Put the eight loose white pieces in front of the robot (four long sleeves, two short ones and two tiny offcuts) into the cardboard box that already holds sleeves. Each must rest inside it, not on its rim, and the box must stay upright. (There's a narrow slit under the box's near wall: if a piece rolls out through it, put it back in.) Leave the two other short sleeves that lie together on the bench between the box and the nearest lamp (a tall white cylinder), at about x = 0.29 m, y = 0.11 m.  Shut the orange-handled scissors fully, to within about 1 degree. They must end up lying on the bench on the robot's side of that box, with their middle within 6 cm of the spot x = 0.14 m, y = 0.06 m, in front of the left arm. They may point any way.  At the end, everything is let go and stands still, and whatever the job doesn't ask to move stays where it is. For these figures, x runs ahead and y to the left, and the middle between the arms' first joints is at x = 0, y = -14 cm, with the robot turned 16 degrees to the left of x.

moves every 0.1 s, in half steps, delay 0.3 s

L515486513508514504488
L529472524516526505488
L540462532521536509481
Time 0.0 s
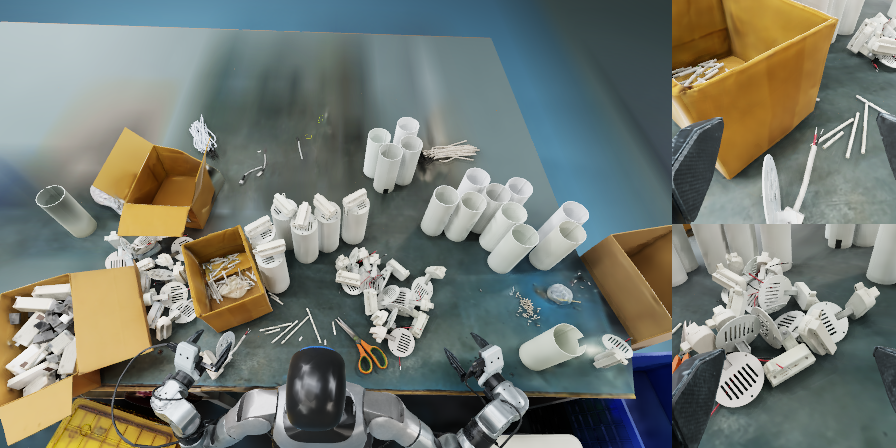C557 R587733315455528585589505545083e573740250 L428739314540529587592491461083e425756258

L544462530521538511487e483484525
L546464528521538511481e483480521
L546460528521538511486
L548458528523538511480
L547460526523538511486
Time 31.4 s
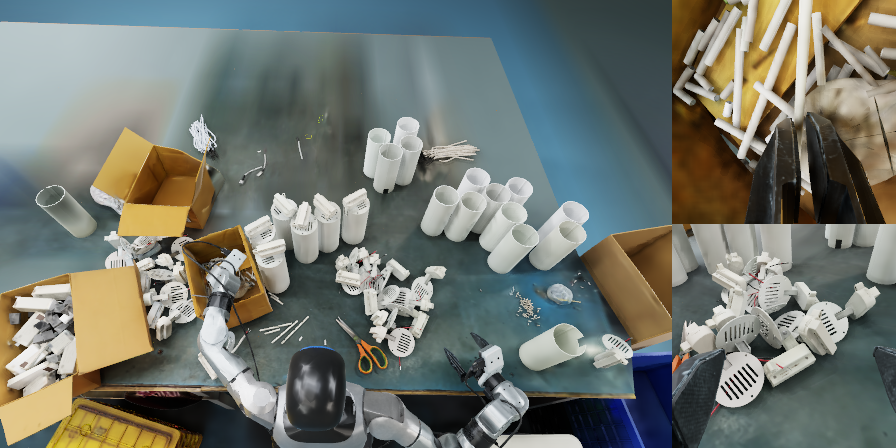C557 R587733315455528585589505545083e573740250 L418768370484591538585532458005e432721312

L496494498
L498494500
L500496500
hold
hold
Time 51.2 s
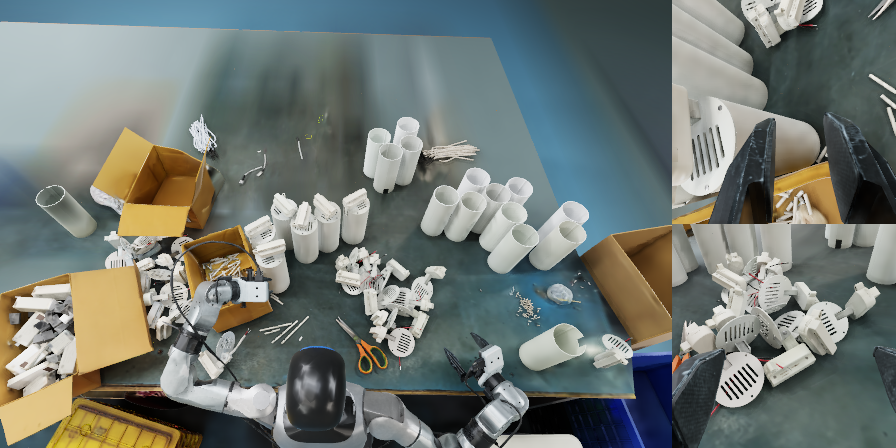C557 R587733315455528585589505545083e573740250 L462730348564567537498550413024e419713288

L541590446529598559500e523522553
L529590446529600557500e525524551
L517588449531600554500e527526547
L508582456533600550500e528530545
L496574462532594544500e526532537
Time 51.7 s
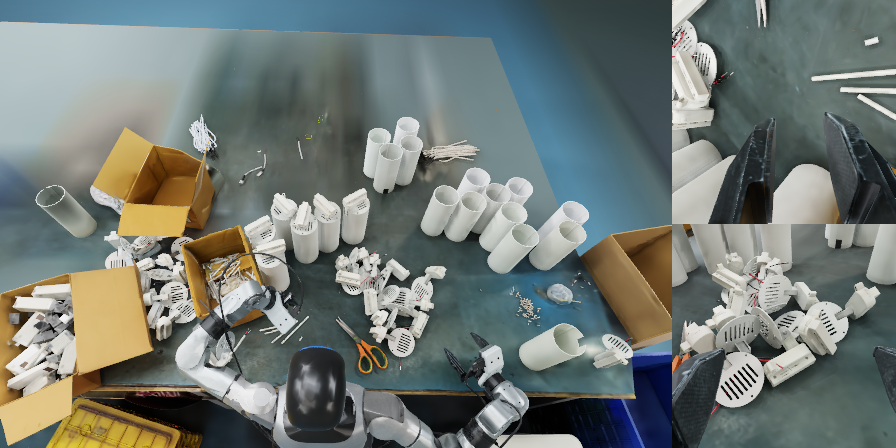C557 R587733315455528585589505545083e573740250 L477748339547588509426545450024e424717301

L493564472532588538500e526530531
L491554482532578534500e525528527
L494544492530568528500e523526523
L494534498527556523500e519522517
L494524502521542517500e515516511
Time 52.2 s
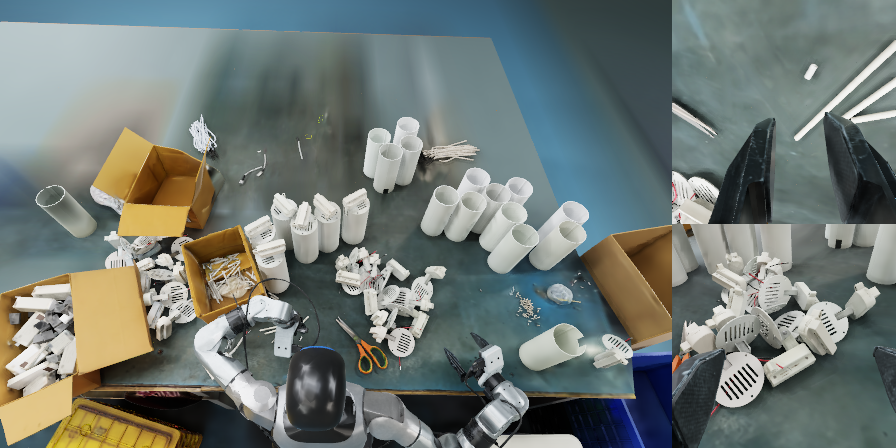C557 R587733315455528585589505545083e573740250 L481765329521598504405520522024e430724310

L494514502515528511500e508508506
L494506504508514508500e504502502
L496502502506506504500
hold
hold
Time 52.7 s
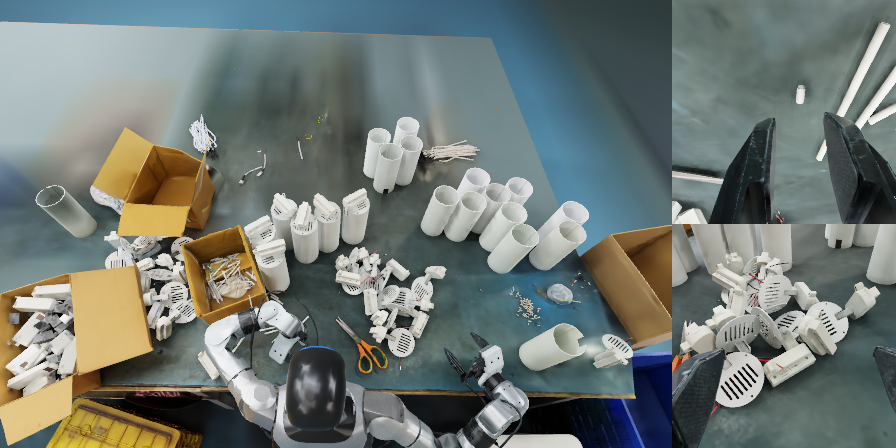C557 R587733315455528585589505545083e573740250 L482771327513598512417504555024e434729314

L496500502
L496502502
hold
hold
hold
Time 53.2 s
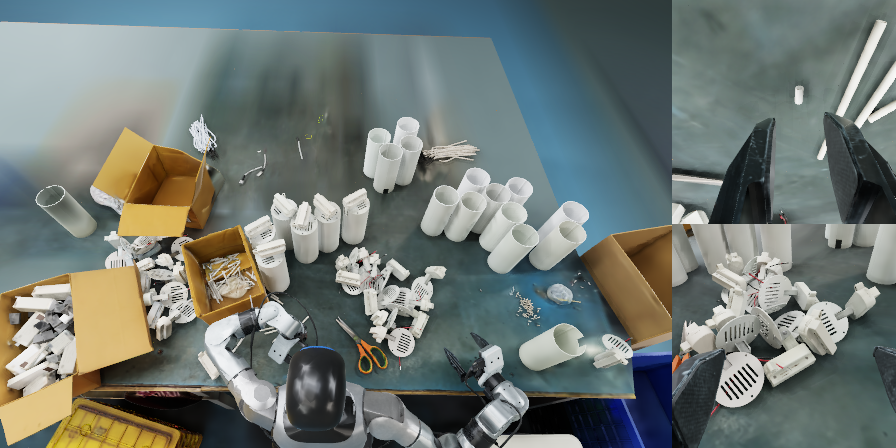C557 R587733315455528585589505545083e573740250 L482771327512598514418502557024e434729314

hold
L500510500
L502520500
L502522500
L504520500e502492502
L502516500e500486502
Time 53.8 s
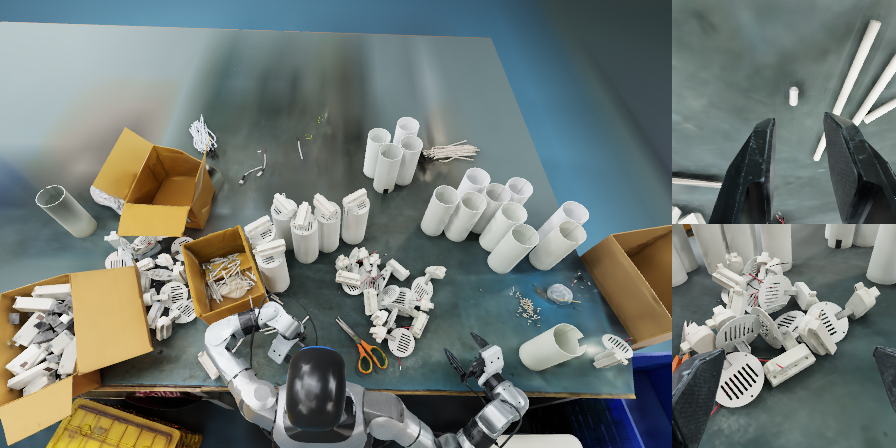C557 R587733315455528585589505545083e573740250 L481772327511598514417501556024e434729314

L500516500
L502516498
L502512500
L502508500498500500482
L504504500498500500482
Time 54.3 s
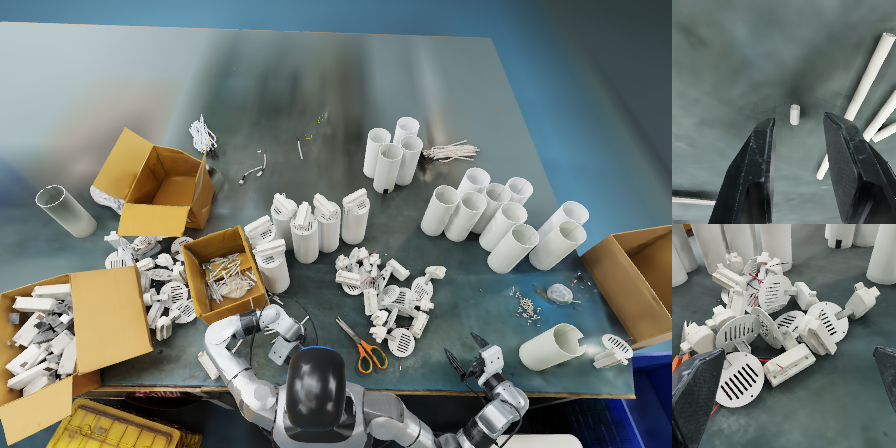C557 R587733315455528585589505545083e573740250 L481776327511598514418501557024e434729314

L504502498498500500492
hold
hold
hold
L500476498
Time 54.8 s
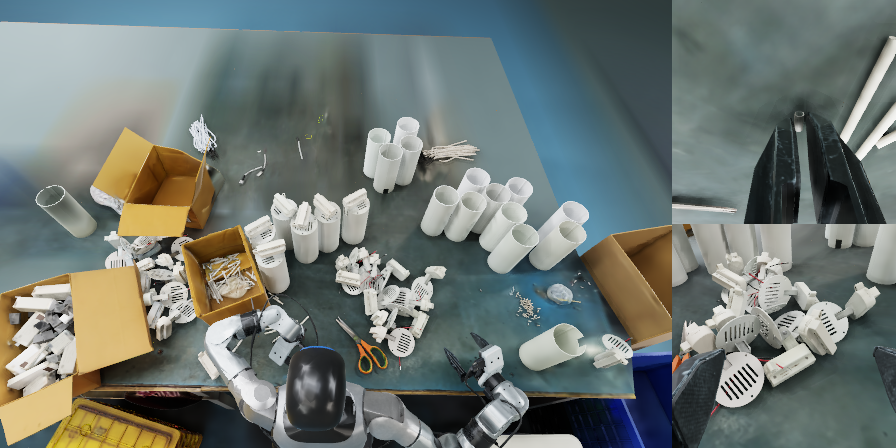C557 R587733315455528585589505545083e573740250 L482777327511598514418501557005e434729314

L500452498
L498448500498486492500
L496460498495472486500e477462479
L494464502495462480500e470468472
L496464502495460480500
L494468500493460480500
L494462504497460480500
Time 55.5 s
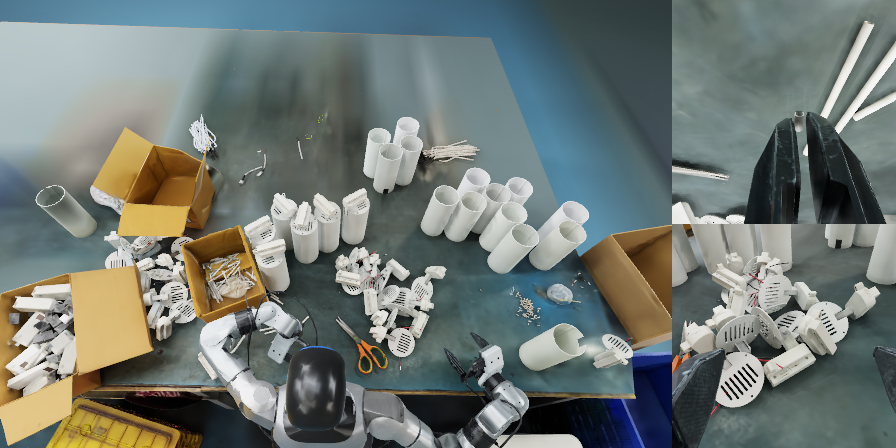C557 R587733315455528585589505545083e573740250 L480769328513598516412504548005e432724312

L492458506497458480500
L490458507497458480500
L488458509497460480500
L484458509497460480500
L482456509497460480500
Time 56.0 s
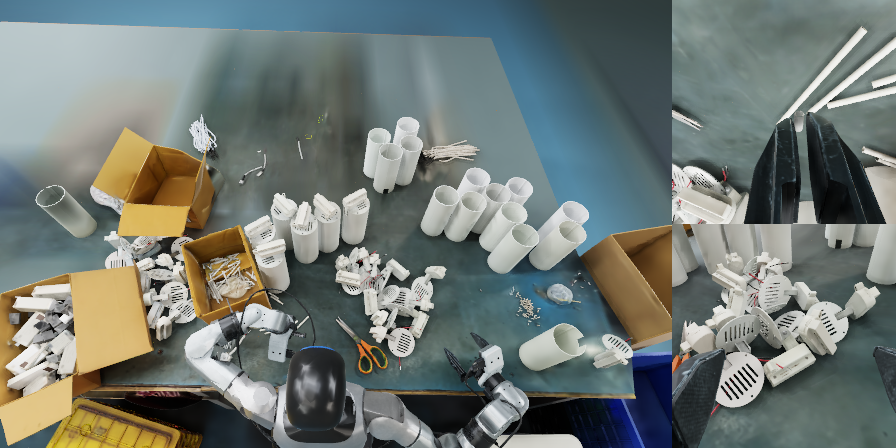C557 R587733315455528585589505545083e573740250 L476762330520596517403517517005e426719305

L480456509497458482500
L478456509497460482500
L476456509497460482500
L472456509497458480500
L469454512497458480500
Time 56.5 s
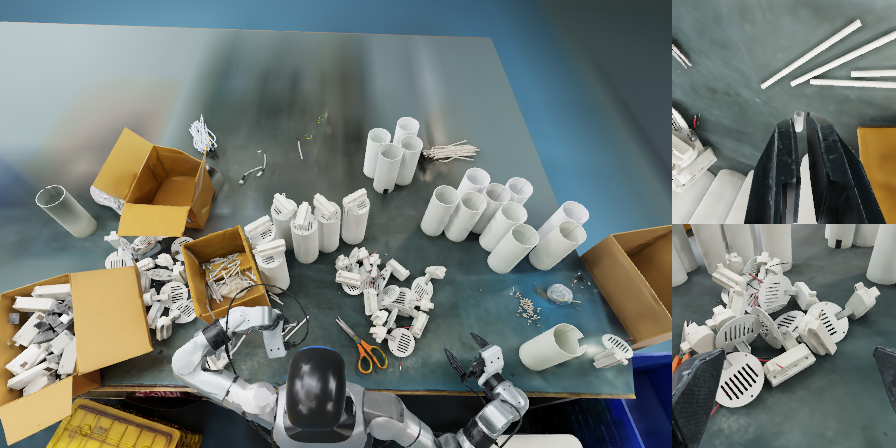C557 R587733315455528585589505545083e573740250 L471754332525594522405529486005e421716296

L465454512497458480500
L464454510497458480500
L460454508497458480500
L458454508499458478500
L456452510499460478500
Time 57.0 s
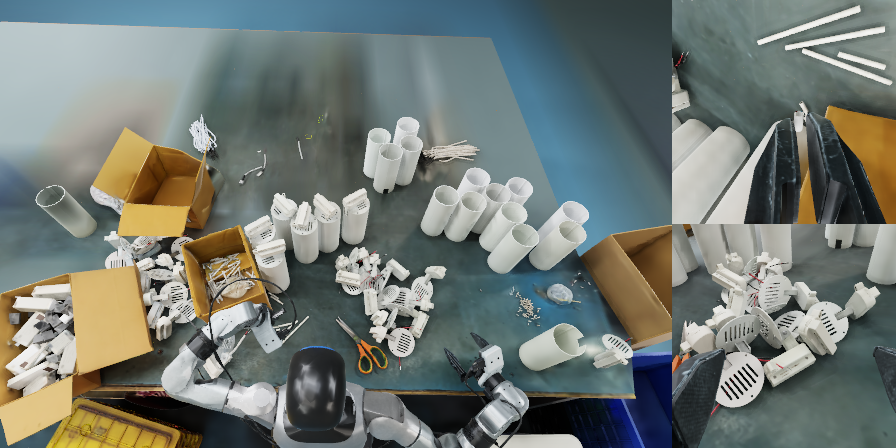C557 R587733315455528585589505545083e573740250 L463745333529591529419539457005e419714287

L454452508499460478500
L452452509501460478500
L448454509501460476500
L446454507503460476500
L444452507503460476500
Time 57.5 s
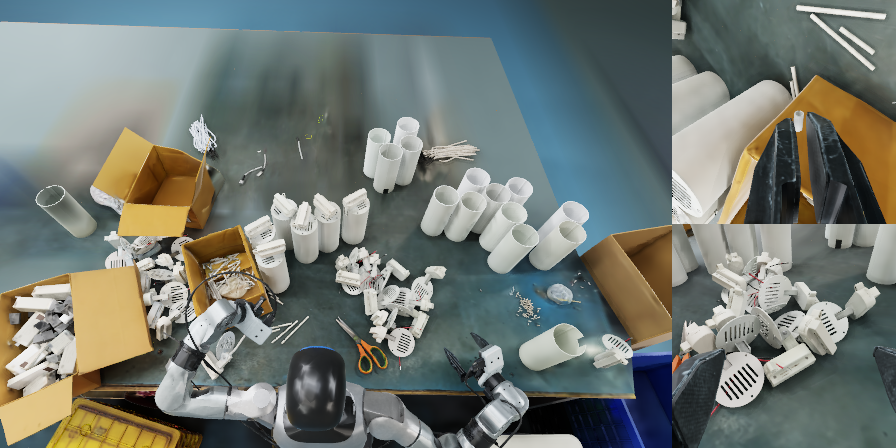C557 R587733315455528585589505545083e573740250 L453736335531588537442548434005e418713279

L464466504503474484500
L484482503502488492500
L496492500
L498494500
L498494500
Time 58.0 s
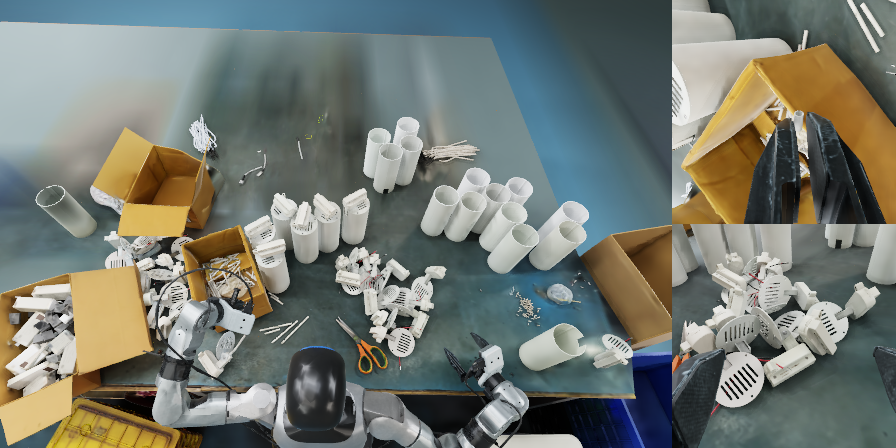C557 R587733315455528585589505545083e573740250 L443729336533583546468555423005e418713274

L500494500
L498496500
hold
hold
hold
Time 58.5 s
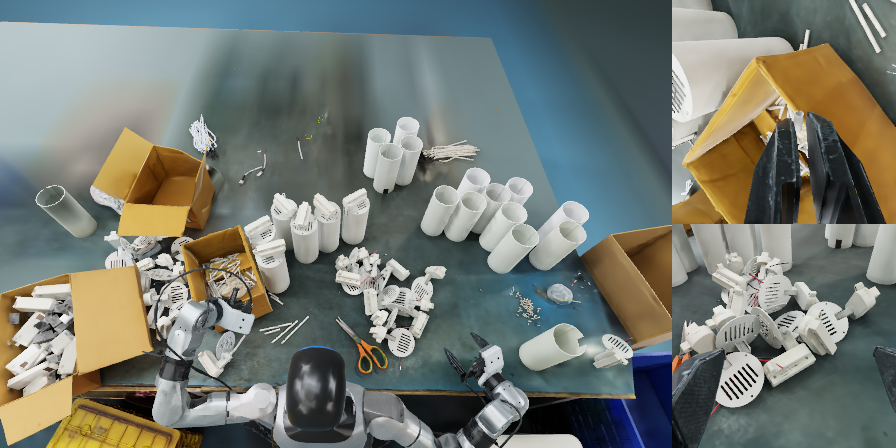C557 R587733315455528585589505545083e573740250 L442728336533582547469556423005e418713274

hold
L500500506500498496500e500500502
L499496520499492490500e499500512
L496490540501484478500e499500526
L491486563498472468500e500500538
L484490583496462458500e501500552
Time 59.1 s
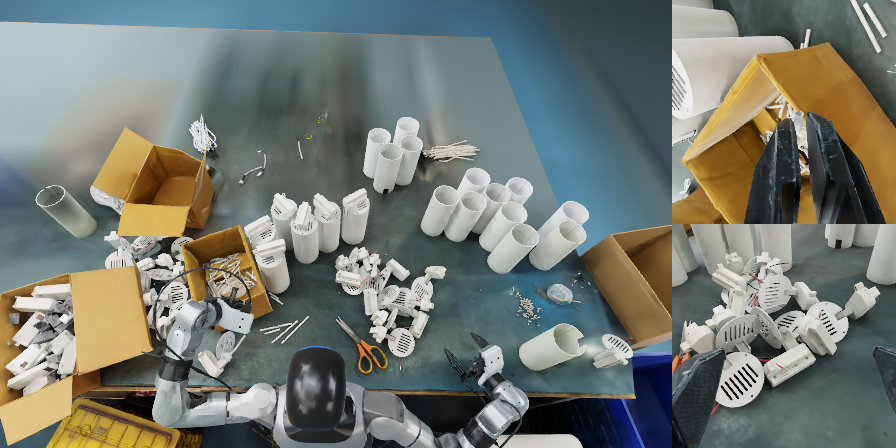C557 R587733315455528585589505545083e573740250 L442728336533582547471556423005e418713274

L477496599491452452500e505502562
L466504608489442450500e510506570
L456516612485434449500e514510573
L454528613483430451500e520512577
L445544605480424455500e528514575
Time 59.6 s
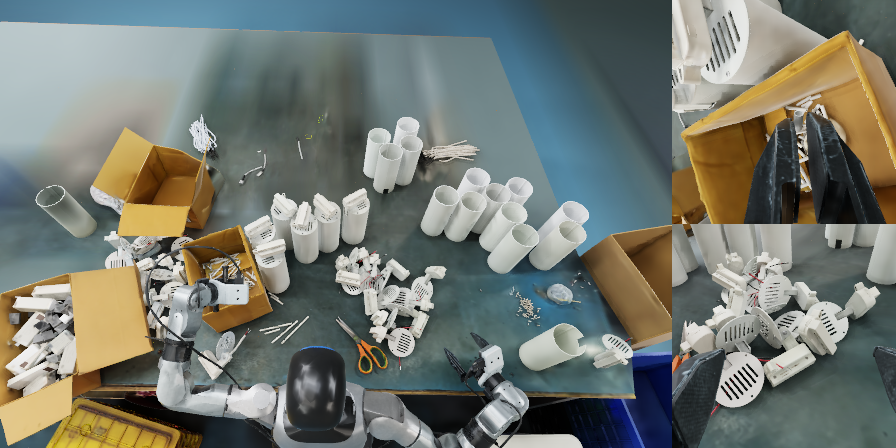C557 R587733315455528585589505545083e573740250 L439727351541574553506556417005e419713284

L443570589472422461500e532516572
L442590569466422468500e538520568
L446600547463424474500e541520562
L453602527461428482500e543522556
L460598506461436488500e541520548
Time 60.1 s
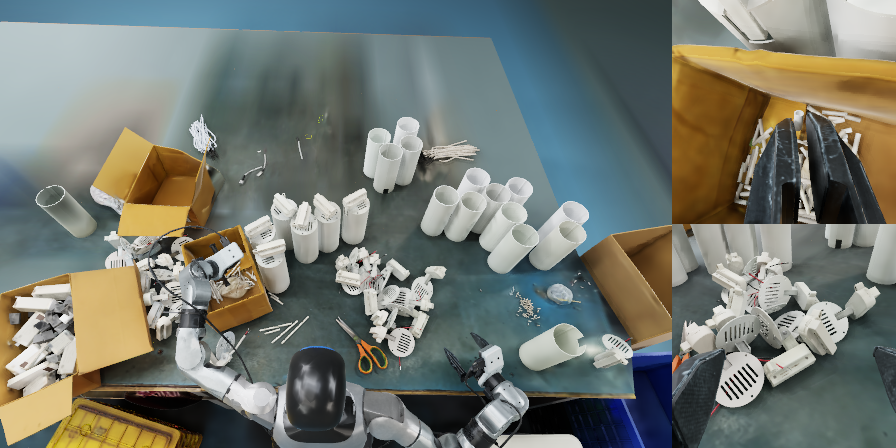C557 R587733315455528585589505545083e573740250 L432739373535571561564530429005e424717301

L468588492466444494500e538518538
L473570485470454498500e532514528
L483552483476466499500e527510523
L485530487484478503500e517504513
L486510493494488504500e504498504
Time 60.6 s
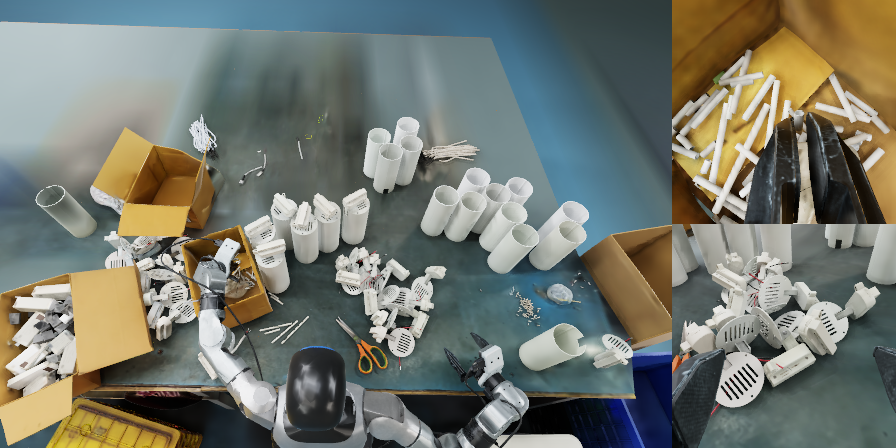C557 R587733315455528585589505545083e573740250 L426762377517584551593503463005e433722313

L494500498498498506500
L498494502
L496492502500502506500
L496492502
L498490504
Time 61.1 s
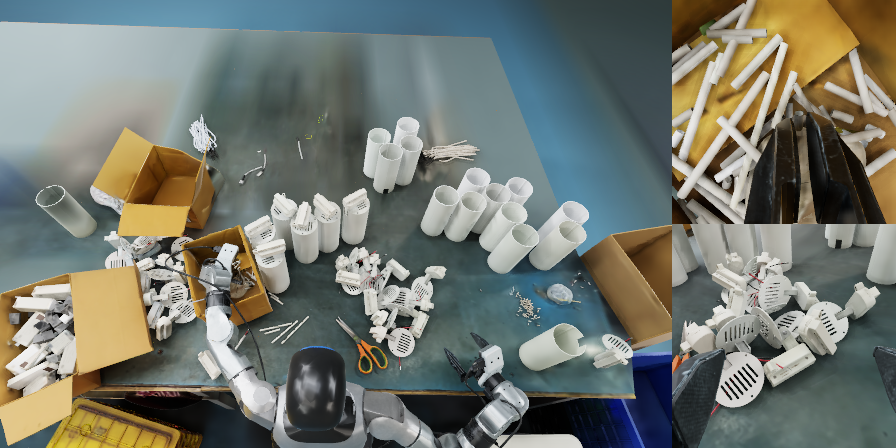C557 R587733315455528585589505545083e573740250 L425768374513589545597499476005e436724315

L498490504
L498492502
L498496502
hold
hold
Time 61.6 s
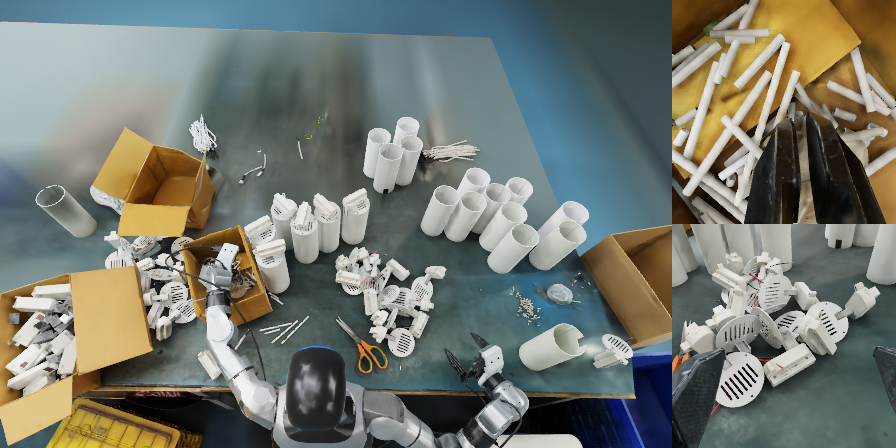C557 R587733315455528585589505545083e573740250 L424768374511589545597500475005e436723315

hold
hold
hold
L500500500500500500518
L500500500500500500518
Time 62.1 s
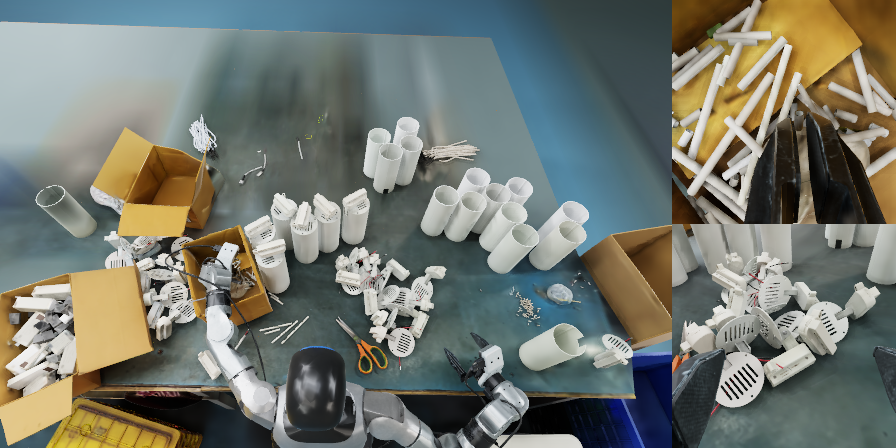C557 R587733315455528585589505545083e573740250 L424767375511589545597501475005e436723315

L500500500500500500511
hold
hold
hold
hold
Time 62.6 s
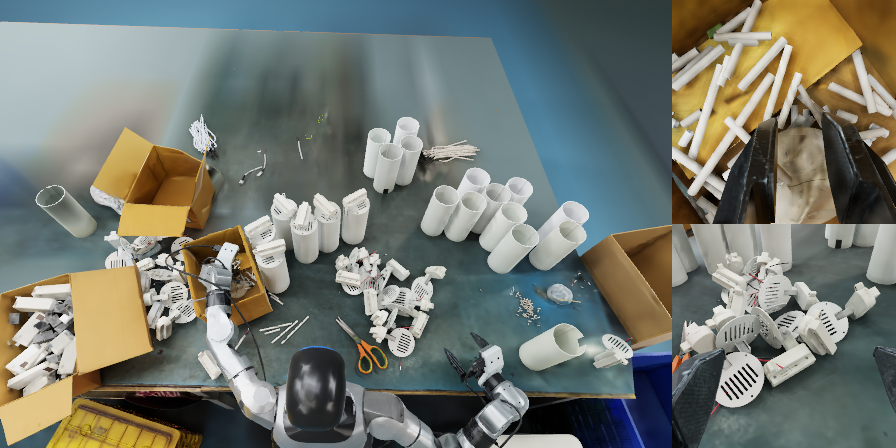C557 R587733315455528585589505545083e573740250 L424767375511589545597501475022e436723315

L515460489506510496500
L529418480514518491500
L548396463517528487500
L562398453517532487500
L561404437518532493505
L564408430520532495505
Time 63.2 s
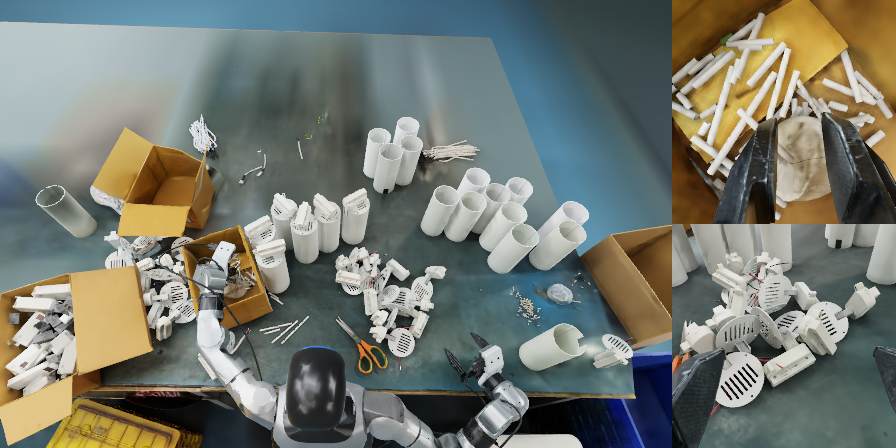C557 R587733315455528585589505545083e573740250 L424758372514586549595501470022e431720310

L572416428522532501500
L578420428524532507500
L579428432525530513500
L573438434525528517500
L563450443527524521506
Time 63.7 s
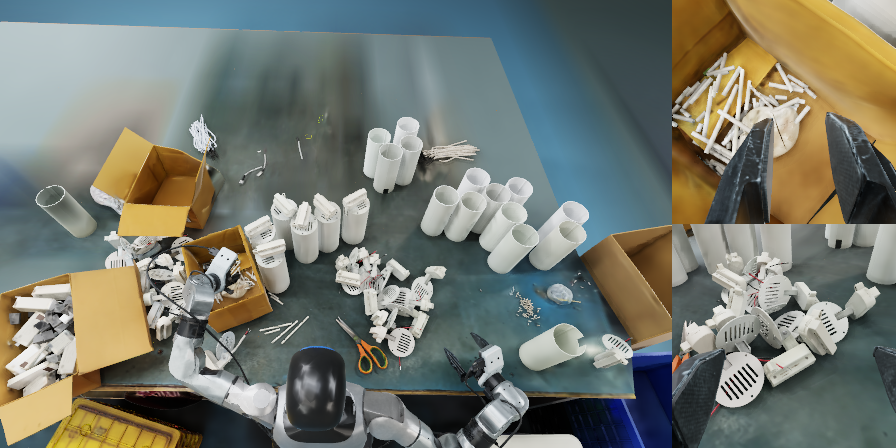C557 R587733315455528585589505545083e573740250 L433738359526577558587506452026e421713295

L555456449527522523506
L550462457529520522505
L542464462529518522500
L538466464531516520500
L536466466531514520500
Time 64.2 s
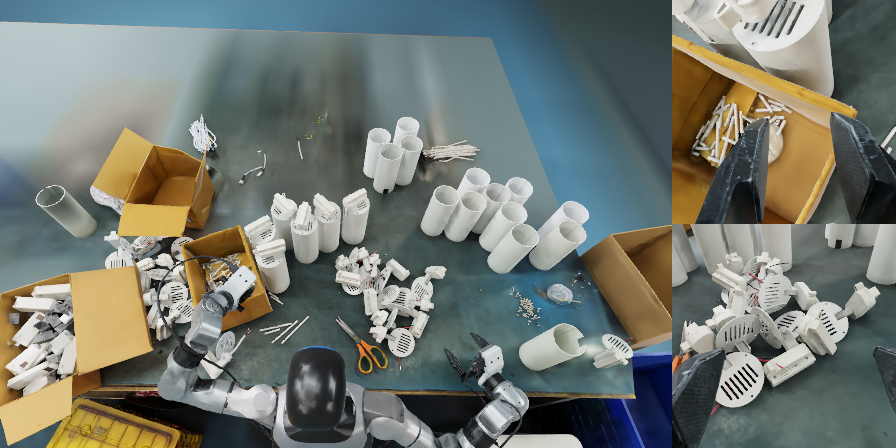C557 R587733315455528585589505545083e573740250 L446724346527567569574531440031e419711285

L534470466531514520505
L534470468531512520505
L530474468531510520500
L528476468531510520500
L515490481519506513500
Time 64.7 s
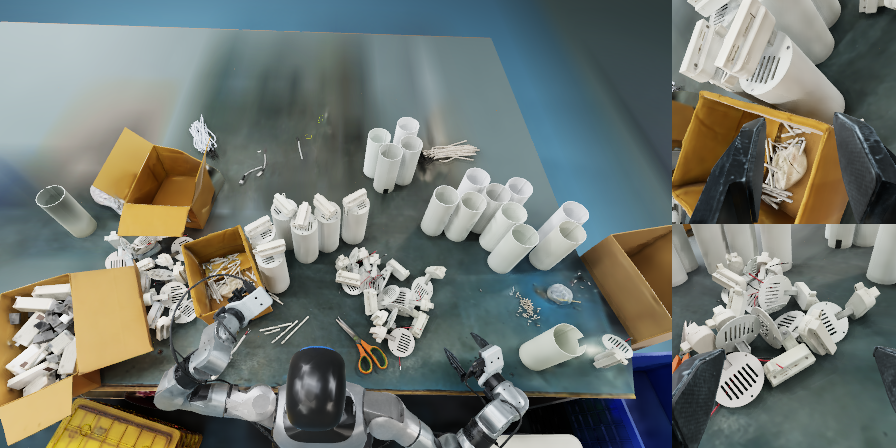C557 R587733315455528585589505545083e573740250 L454716339526552581560557444036e418710280

L504500494506502506500
hold
L500504502
L496504504
L496504504
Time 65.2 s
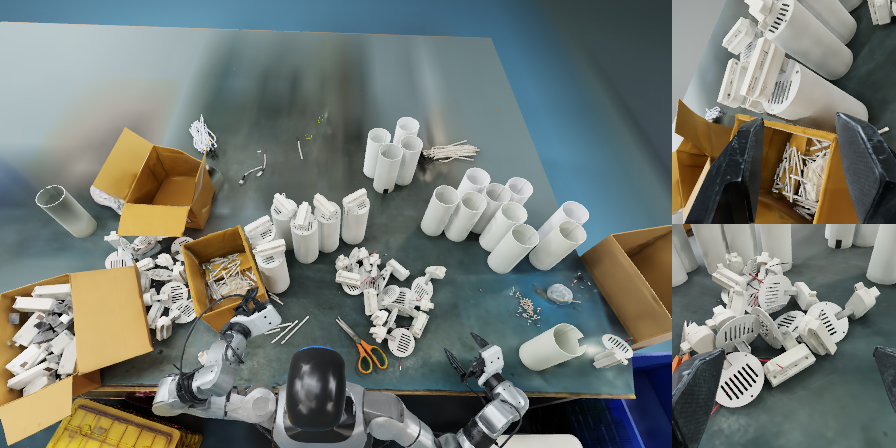C557 R587733315455528585589505545083e573740250 L458712334526540588550573453037e418711277

L496504502
hold
hold
hold
hold
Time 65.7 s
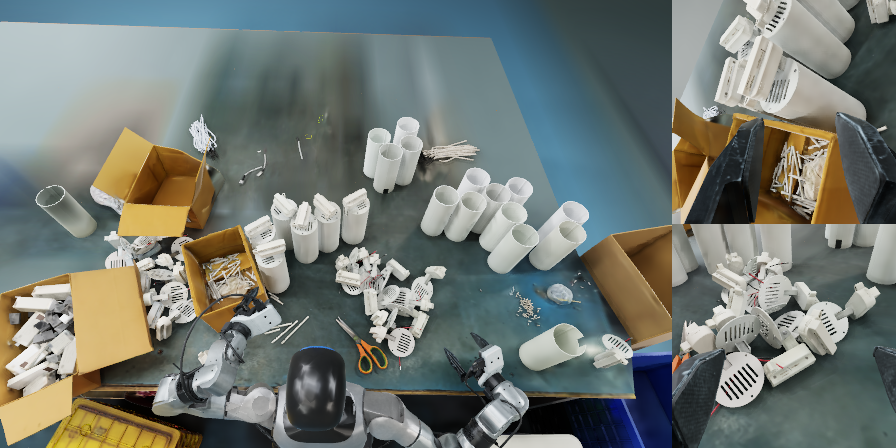C557 R587733315455528585589505545083e573740250 L458712334526541588550572452037e418711277

hold
L502508504496500500500e500500504
L511534513486502499500e501500510
L519574523472506495500e501500516
L529616524455508490500e501504520
L535644516445508485500e499508528
